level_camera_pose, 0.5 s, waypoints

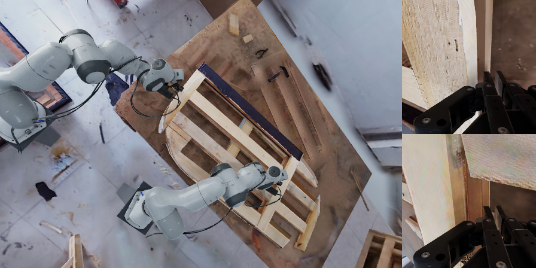R 1192 1311 -134, 63 74 -24, -58 65 50, 9. L 479 1356 465, 59 81 -6, -65 52 56, 10. Camera 1405, 42 90 12, 90 -43 0
R798828217563574476442565550009 L620839366559581494435552556010

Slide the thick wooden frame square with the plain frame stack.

R800828216563574476442565550008 L622838365559581494435551556009
